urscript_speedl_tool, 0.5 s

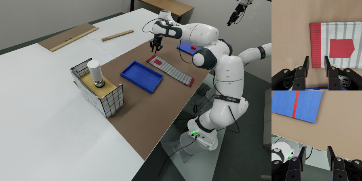R 998 389 1189, 0 100 0, 37 0 93, 40. L 253 623 940, 0 100 2, 77 1 -64, 35. Camera 717, 9 81 58, 99 -11 0

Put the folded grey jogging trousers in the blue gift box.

speedl(in_tool([0.000, 0.000, 0.000, 0.00, 0.00, 0.00]), a=5) # right
rq_move(138) # right
speedl(in_tool([-0.002, 0.120, -0.007, -0.01, -0.01, 0.00]), a=5) # left
rq_move(137) # left
